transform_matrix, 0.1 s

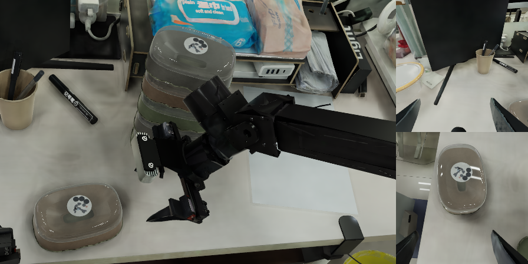R 305 50 82, -3 61 -79, 99 10 4, 87. L 244 328 143, 98 12 -13, 12 -99 -4, 88. Camera -105 192 772, 59 -27 -76, -17 -96 21
right matrix: -0.102 0.994 -0.034 0.305 0.783 0.101 0.613 0.050 0.613 0.036 -0.789 0.082; gripper: 0.087
left matrix: 0.130 0.120 0.984 0.244 -0.024 -0.992 0.124 0.328 0.991 -0.040 -0.126 0.143; gripper: 0.088

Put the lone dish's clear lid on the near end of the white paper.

right matrix: -0.111 0.993 -0.048 0.310 0.814 0.118 0.569 0.063 0.571 0.024 -0.821 0.082; gripper: 0.088
